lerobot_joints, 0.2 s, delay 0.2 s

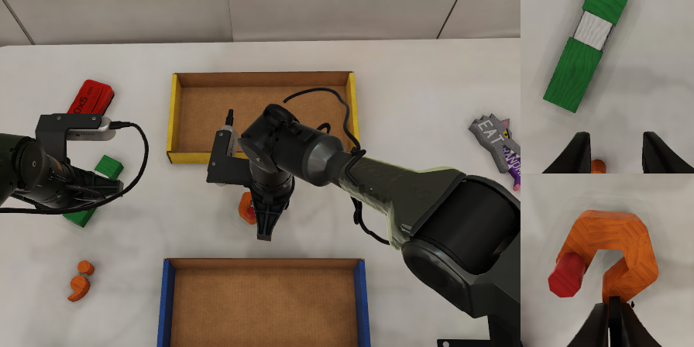R joints 47 121 -85 -4 58 -32, 285 -11 68, 0 -1 -100, 99 -15 0, 6. L joints -8 85 -47 1 47 -7, 270 271 128, 18 0 -98, -1 -100 0, 29. Camera -9 -11 857, 40 2 -92, 0 -100 -2
{"right_j1.pos": 47.4, "right_j2.pos": 121.1, "right_j3.pos": -85.4, "right_j4.pos": -3.7, "right_j5.pos": 57.6, "right_j6.pos": -32.3, "right_grip.pos": 6, "left_j1.pos": -8.1, "left_j2.pos": 85.0, "left_j3.pos": -47.2, "left_j4.pos": 1.0, "left_j5.pos": 47.0, "left_j6.pos": -7.0, "left_grip.pos": 29}

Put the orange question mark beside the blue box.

{"right_j1.pos": 53.4, "right_j2.pos": 123.9, "right_j3.pos": -90.4, "right_j4.pos": -3.3, "right_j5.pos": 59.7, "right_j6.pos": -34.8, "right_grip.pos": 0, "left_j1.pos": -8.1, "left_j2.pos": 85.0, "left_j3.pos": -47.2, "left_j4.pos": 1.0, "left_j5.pos": 47.0, "left_j6.pos": -7.0, "left_grip.pos": 30}
